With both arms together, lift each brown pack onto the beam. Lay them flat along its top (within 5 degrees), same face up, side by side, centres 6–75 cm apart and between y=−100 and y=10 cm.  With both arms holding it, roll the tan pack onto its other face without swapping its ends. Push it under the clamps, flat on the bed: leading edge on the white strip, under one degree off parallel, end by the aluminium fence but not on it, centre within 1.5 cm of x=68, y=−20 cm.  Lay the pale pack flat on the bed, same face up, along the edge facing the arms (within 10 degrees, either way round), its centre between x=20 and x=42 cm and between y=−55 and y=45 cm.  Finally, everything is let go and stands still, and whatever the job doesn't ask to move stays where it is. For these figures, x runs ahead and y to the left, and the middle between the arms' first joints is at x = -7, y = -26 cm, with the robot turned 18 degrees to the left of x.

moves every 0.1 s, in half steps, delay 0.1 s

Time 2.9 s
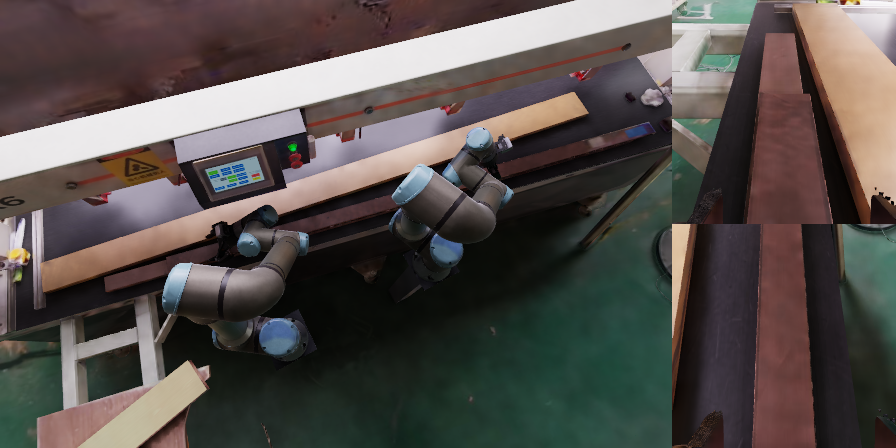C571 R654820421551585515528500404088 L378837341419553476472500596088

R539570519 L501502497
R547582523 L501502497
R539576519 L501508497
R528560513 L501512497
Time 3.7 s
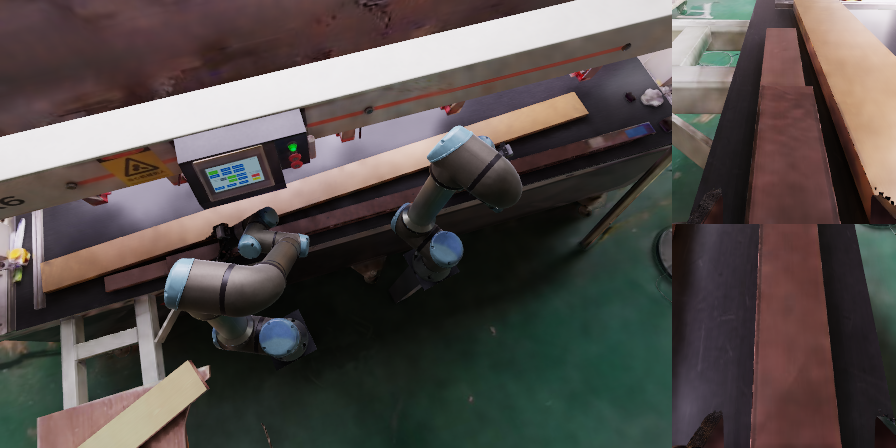C571 R664841426551585515528500404088 L379841340419553476472500596088

R504524500500498500460 L500516500500498500460
R502510499500498500460 L500508500500498500460
R500500500500498500460 L500502500500498500460
R500500500500500500460 L502500499500500500460
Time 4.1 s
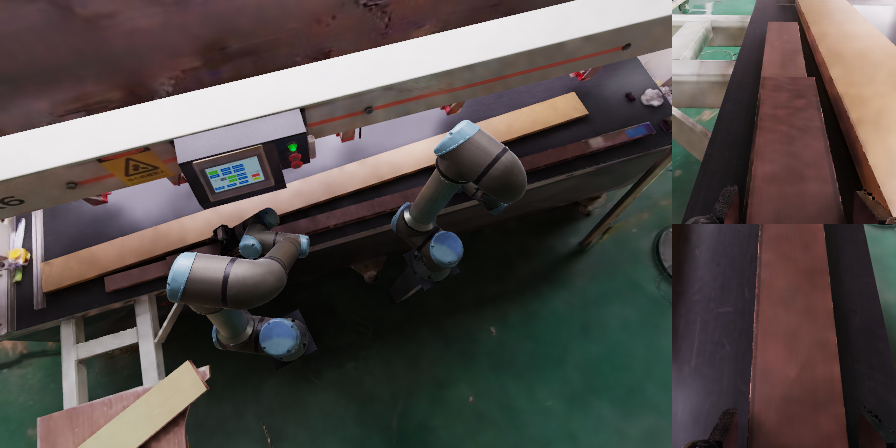C571 R664844426550585515529500404059 L379843340419553475471500596058

R500500500500500500460 L500500500500500500460
R500500500500500500460 L500500500500500500460
R500500500500500500460 L500500500500500500460
hold
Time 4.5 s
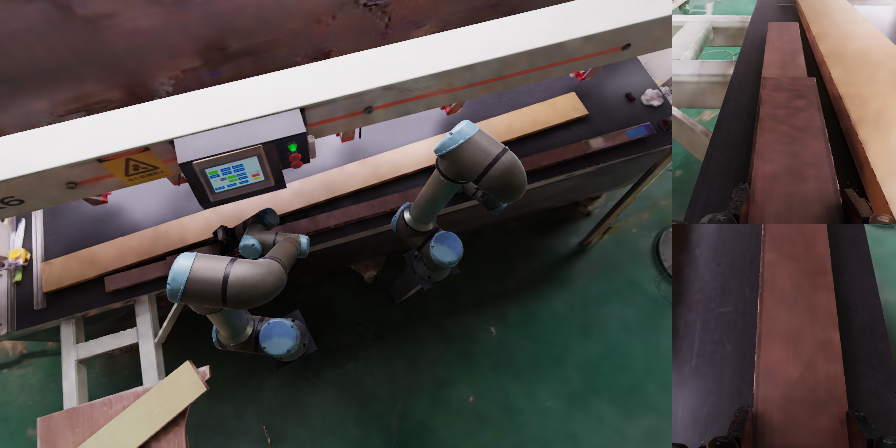C571 R664844426550585515529500404058 L379843340419553475471500596059

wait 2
R499486498 L500486500
R501472497 L500472500
R507460478 L507460480
R512458459 L513460461
R485456454 L491460441
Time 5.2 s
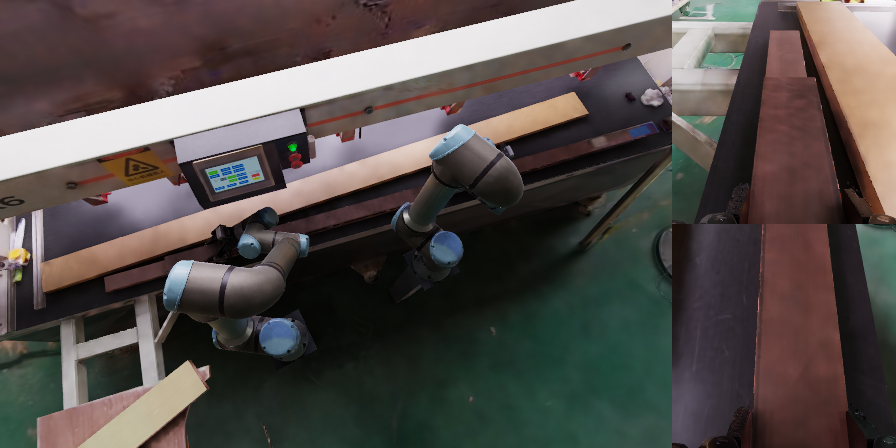C571 R665839423550585515529500404058 L379837336419553475471501596059

R455456466 L462460444502498499490
R424460486500498500490 L434462454
R418462499502496499490 L428464467500496500490
R430472507 L439472480
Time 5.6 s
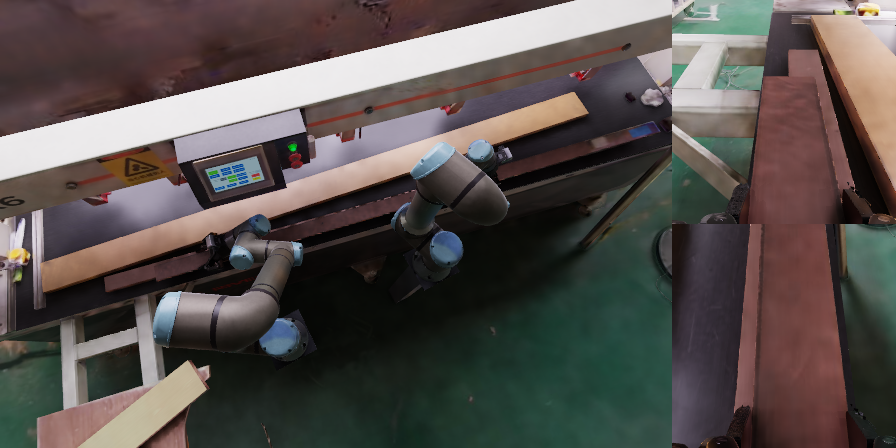C571 R655832419550585516530500405058 L370830328419553475470500595059

R446478505 L454478485
R475488503 L478488493
R489492500 L490494497
hold
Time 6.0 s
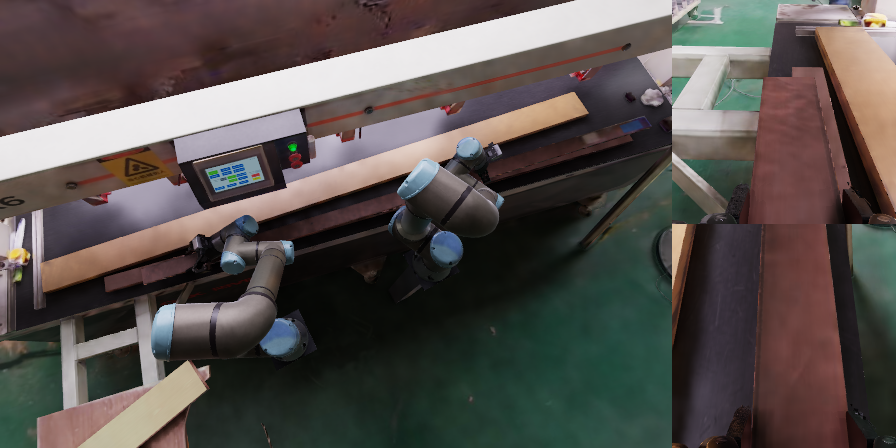C571 R648829419550585517531500405058 L365827326419553474469500595059

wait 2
R495476498 L495476498
R488452496 L487454494
R474404493 L474406488
R466374489 L468378484
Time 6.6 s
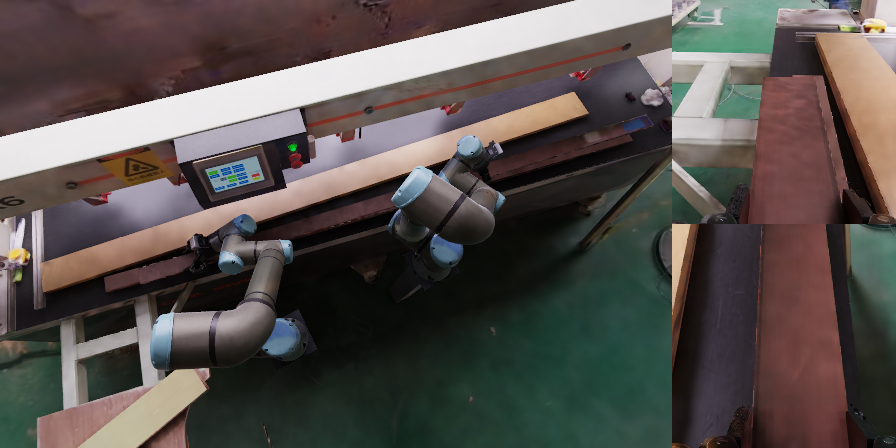C571 R646822418550585516531500405058 L363820325419553474469501595059

R468344489 L468346484502498499490
R477338489 L476340488
R488332492 L487334494
R497330493 L494336496503500501490
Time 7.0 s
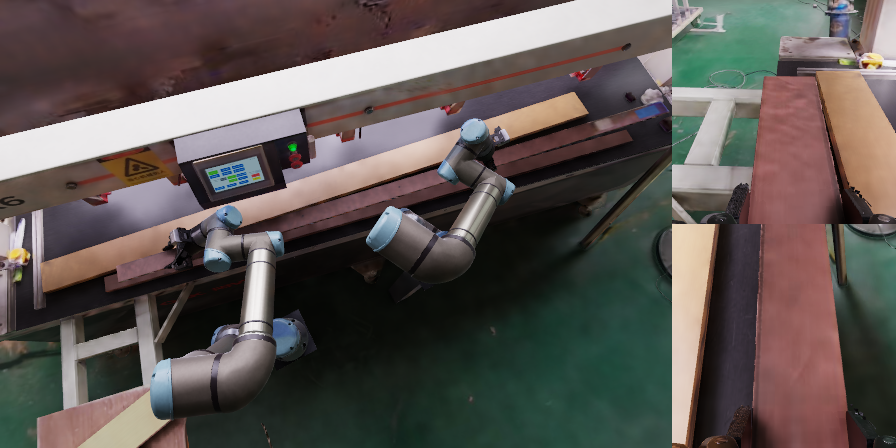C571 R641794416550585516531500405058 L358792322420553473468500595059

R502330493504500500490 L498334501
R504332492 L498336501504502500490
R504330492 L499334503
R504330492 L499336498
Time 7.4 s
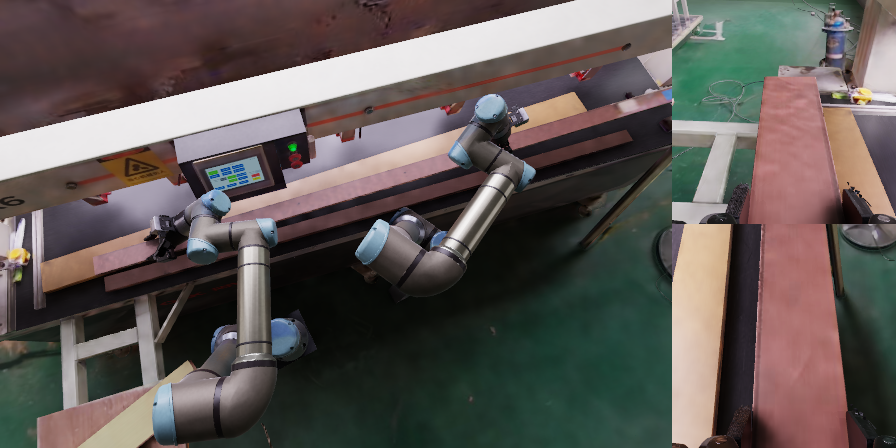C571 R641763415549585518531502405058 L358763322419554475469498595059

R504330492502500499490 L498334501503500501490
R504332494504500500490 L498336501
R498336511 L493340520505500502490
R494340530504502500490 L487342539
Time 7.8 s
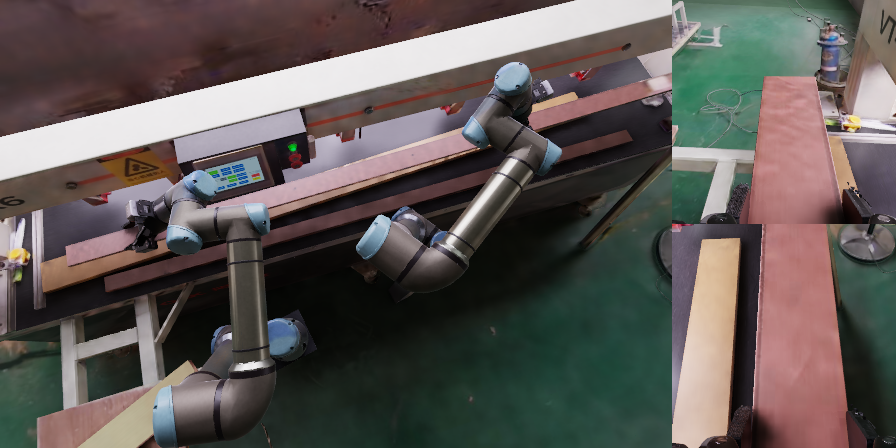C571 R642733414549585520531504405058 L358733323419554476469497595059

R479372574507502502490 L472374585508502504490
R469404606509502501490 L463404617508502504490
R458452638510502503490 L454454645510500503490
R457476647510502503490 L453476652510500503490
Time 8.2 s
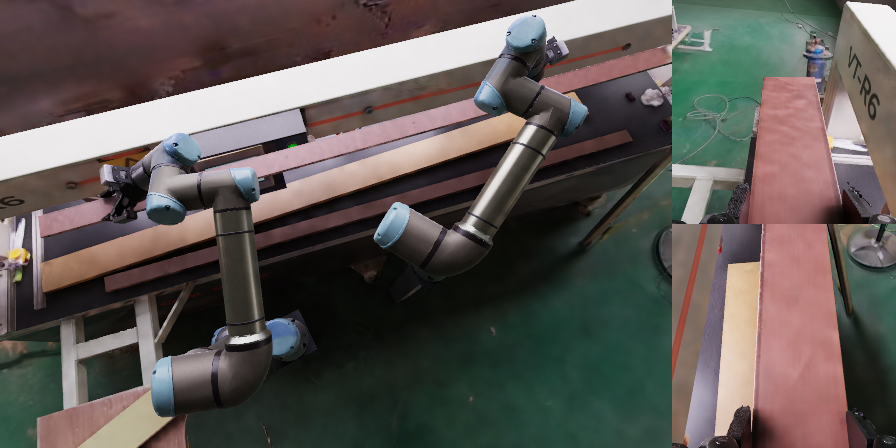C571 R637713431549584523530509405058 L352714342418553479471492595059

R455500654510502503490 L451502659510500503490
R455500654510500503490 L449502660510500503490
R453504654510500503490 L449504660508500504490
R455502654510500503490 L448504658510500503490
